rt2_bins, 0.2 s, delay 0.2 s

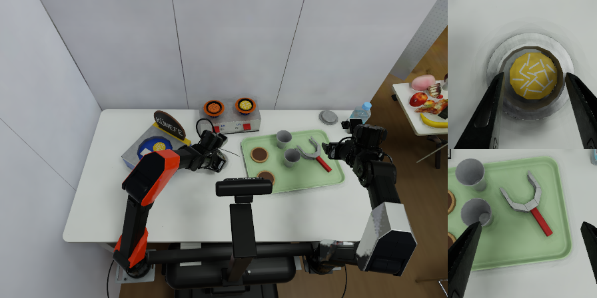R 300 -351 228, 76 -1 -65, -1 -100 0, 86. L 360 45 30, 44 -35 -83, -61 -79 0, 54. Camera -169 40 955, 53 -2 -85, -1 -100 1

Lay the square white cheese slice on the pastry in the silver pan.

0 128 128 128 128 128 128 23 125 143 140 129 129 149 107
